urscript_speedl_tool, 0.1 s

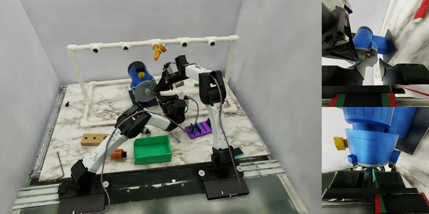R -24 722 890, -92 40 2, 39 89 24, 0. L -2 784 872, -35 0 94, 17 98 7, 40. Camera 886, 0 70 72, 100 0 0

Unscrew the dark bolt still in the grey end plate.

speedl(in_tool([0.000, 0.000, 0.000, 0.00, 0.00, 0.00]), a=5) # right
rq_move(255) # right
speedl(in_tool([-0.003, 0.000, -0.004, 0.00, 0.00, 0.00]), a=5) # left
rq_move(138) # left
